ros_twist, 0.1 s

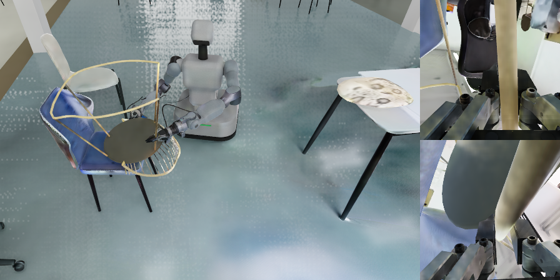R 462 -452 508, 92 14 36, -38 49 78, 15. L 797 -201 636, 64 -76 -10, 74 64 -20, 10. Camera 2007 307 1707, -76 -9 -64, -13 99 2

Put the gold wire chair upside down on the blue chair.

right_twist: {linear: {x: -0.012, y: -0.012, z: -0.029}, angular: {x: -0.10, y: -0.06, z: -0.12}}
right_gripper: {position: 0.000}
left_twist: {linear: {x: -0.005, y: -0.021, z: -0.029}, angular: {x: -0.05, y: -0.01, z: 0.02}}
left_gripper: {position: 0.000}
